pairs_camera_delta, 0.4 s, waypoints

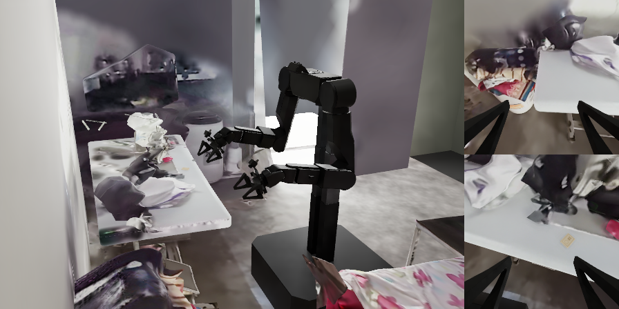R -142 13 2060, -70 70 -15, -54 -38 75, 90. L 35 151 1645, -88 44 -19, -35 -30 89, 99. Camera 798, 0 -94 -34

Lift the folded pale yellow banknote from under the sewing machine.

R: position x=-37 y=+13 z=+13 rotation rx=+13.6 ry=-7.8 rz=-15.1 grip=-9 | L: grip=-1
